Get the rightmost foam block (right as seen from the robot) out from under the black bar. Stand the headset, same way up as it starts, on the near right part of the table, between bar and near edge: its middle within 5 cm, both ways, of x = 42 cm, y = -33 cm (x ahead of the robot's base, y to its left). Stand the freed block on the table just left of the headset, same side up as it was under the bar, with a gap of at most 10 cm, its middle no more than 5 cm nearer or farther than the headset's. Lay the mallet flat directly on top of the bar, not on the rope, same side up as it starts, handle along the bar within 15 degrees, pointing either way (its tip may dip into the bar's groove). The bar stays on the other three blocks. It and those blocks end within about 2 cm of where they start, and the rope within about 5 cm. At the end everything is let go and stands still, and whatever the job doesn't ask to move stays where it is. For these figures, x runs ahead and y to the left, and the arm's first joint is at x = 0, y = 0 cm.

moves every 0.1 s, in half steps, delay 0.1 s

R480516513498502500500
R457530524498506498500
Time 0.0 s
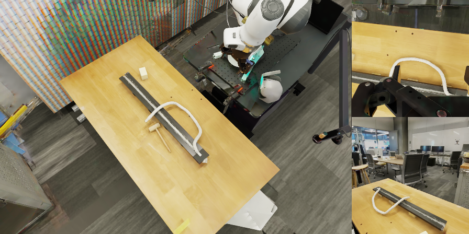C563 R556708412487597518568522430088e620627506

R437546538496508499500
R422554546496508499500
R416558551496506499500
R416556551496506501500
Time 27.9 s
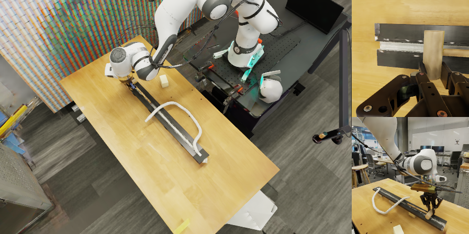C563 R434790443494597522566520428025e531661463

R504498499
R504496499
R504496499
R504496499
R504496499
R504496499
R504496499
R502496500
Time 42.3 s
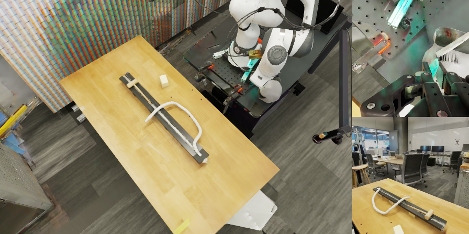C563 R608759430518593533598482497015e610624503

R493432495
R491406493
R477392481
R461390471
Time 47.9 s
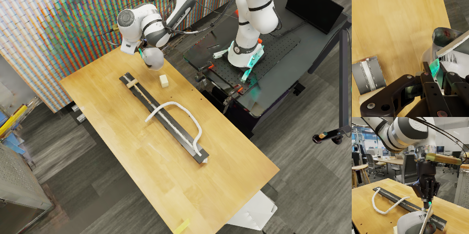C563 R453757474502593537591483538015e553635475

R468538515506496499490
R470530515506496499490
R470530515506496501490
R472530516506496501490
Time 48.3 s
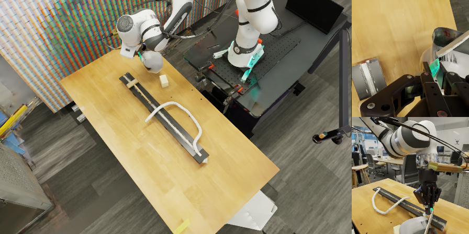C563 R451762474502593537591482538015e549638474

R474530516506496501490
R474530516506496499490
R474528516506498499490
R474528516
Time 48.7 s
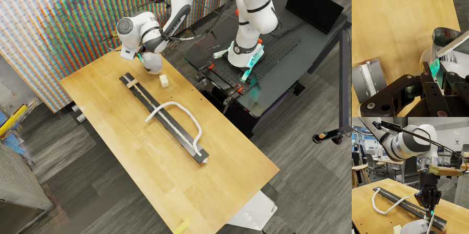C563 R450765474503593537591482539015e547639473

R476522514
R478518513
R480512513
R482512513
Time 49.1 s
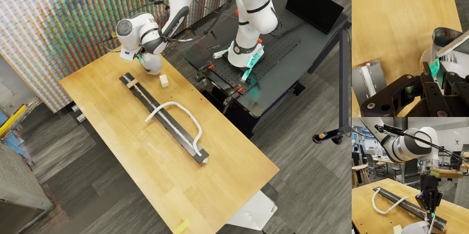C563 R450767475503593538591482538015e546640473

R482512513
R482512513
R483512511
R489512508
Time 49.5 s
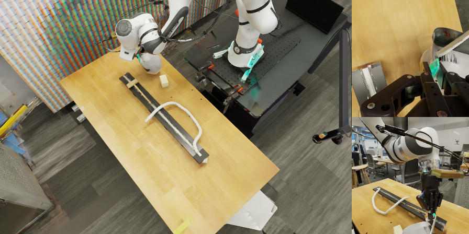C563 R448767476502592539590482539015e545641473

R494510503
R500510500
R504508499
R504508499
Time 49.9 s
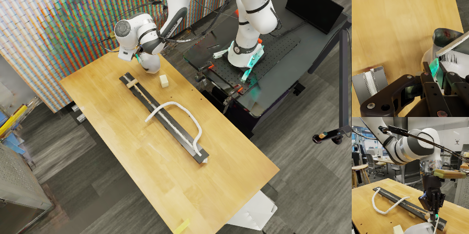C563 R447767476502592540590482539015e544642473

R506508499
R506508499
R506508499
R506508499
R506508499
R506508499
R506508499
R506506499500500500522
R506506499500500500522
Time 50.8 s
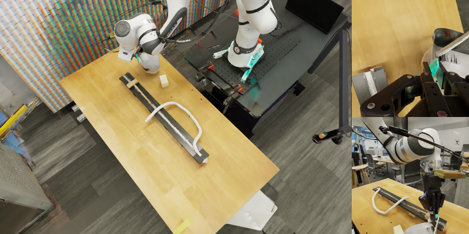C563 R447767476502592540590481539015e544642473

R506504499500500500522
R504498497498500500513
R498474488498500502505
R495452482
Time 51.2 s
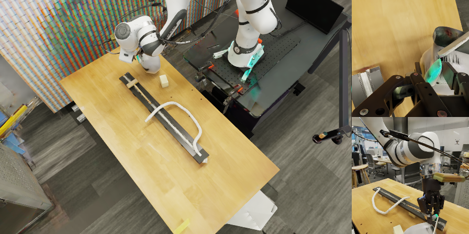C563 R448770477503591540590480539036e543643473

R496430472
R501412467
R505398463498502502521
R509392462498502502521
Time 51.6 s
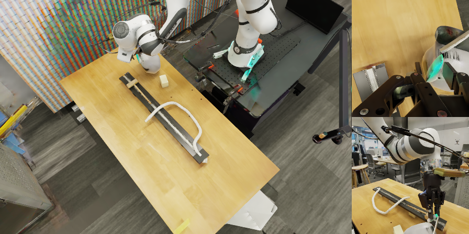C563 R446764473502592540590480539038e545641473

R511392462498502502540
R512396460498500500540
R513422468498500500533
R513446476496500501524
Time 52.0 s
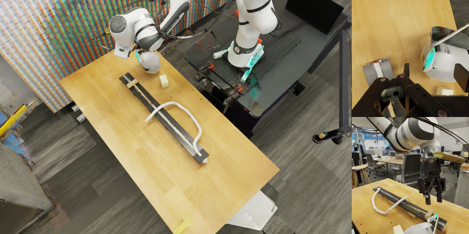C563 R445752469501591541590481539073e548639473

R514466486496500499515
R515476490496502499507
R515478492
R513478490
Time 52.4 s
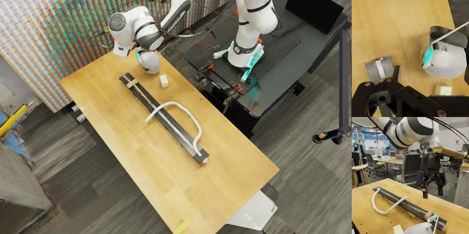C563 R446750469501591541590481539088e549638473

R513478490
R511482492
R508488497
R506496501
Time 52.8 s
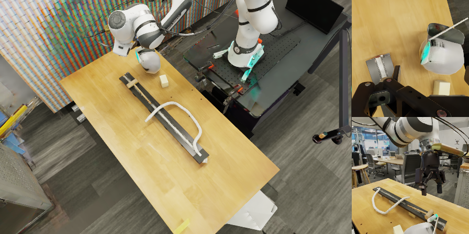C563 R447747467502592539591482538088e551637473

R505504503
R503506506
R503506504
hold
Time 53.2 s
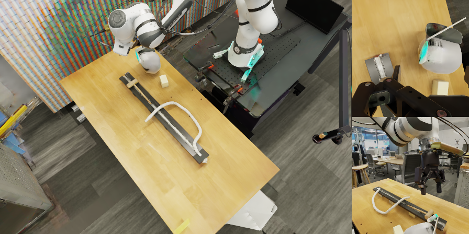C563 R447747468503592539590481538088e551637473

hold
R497500496
R495500497
R496500499
R496500499
R496500499
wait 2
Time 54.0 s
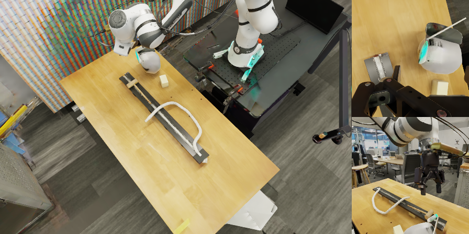C563 R447747467502592539590481539088e551637473

hold
hold
hold
hold
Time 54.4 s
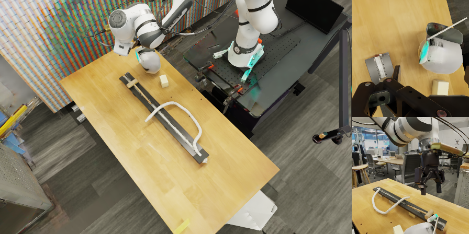C563 R447747467502592539590481539088e551637473

hold
hold
hold
hold
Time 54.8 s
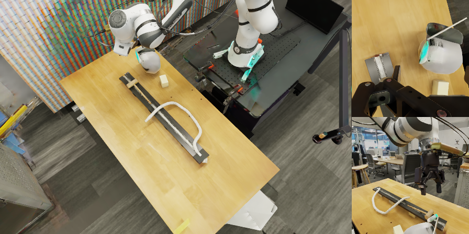C563 R447747467502592539590481539088e551637473

hold
hold
hold
hold
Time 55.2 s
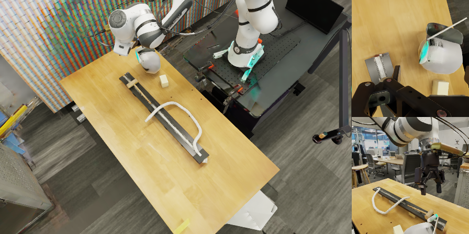C563 R447747467502592539590481539088e551637473

done
